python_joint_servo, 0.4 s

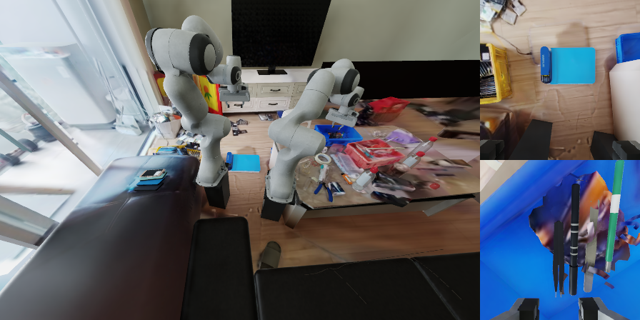R joints -22 45 -15 -85 9 113 30, 539 -593 113, -25 12 -96, -41 -91 -1, 28. L joints -2 -30 -7 -157 -6 124 30, 346 160 286, -4 -2 -100, 20 -98 1, 78. Camera -597 -104 760, 68 16 -72, 24 -97 0
right.servo_j([-0.391, 0.790, -0.269, -1.486, 0.154, 1.973, 0.520])
right.gripper.move(0.028)
left.servo_j([-0.028, -0.530, -0.128, -2.736, -0.110, 2.169, 0.519])
left.gripper.move(0.078)

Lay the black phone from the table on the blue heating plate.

right.servo_j([-0.382, 0.695, -0.282, -1.477, 0.130, 1.869, 0.530])
left.servo_j([-0.052, -0.249, -0.324, -2.593, -0.197, 2.327, 0.043])
